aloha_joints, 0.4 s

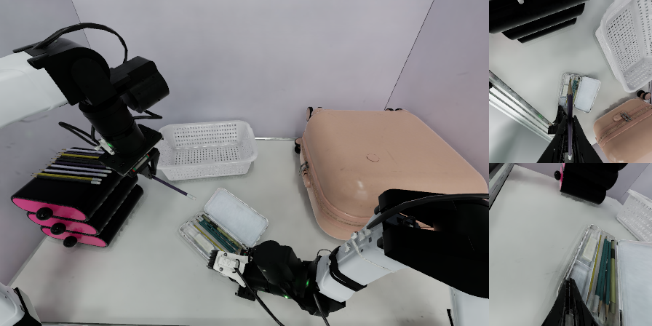R joints 71 121 45 47 5 -18, 171 52 26, 37 80 -47, 92 -24 31, 0. L joints -39 95 103 -86 -5 -99, 263 210 260, 21 -7 -98, 85 -48 22, 5. Camera -88 6 601, 75 0 -66, 2 -100 2
[-0.673, 1.663, 1.791, -1.500, -0.080, -1.731, 0.05, 1.243, 2.104, 0.782, 0.828, 0.093, -0.320, 0.00]

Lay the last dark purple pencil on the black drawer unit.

[-0.169, 1.283, 1.503, -1.403, -0.015, -1.508, 0.00, 1.243, 2.104, 0.782, 0.828, 0.093, -0.320, 0.00]
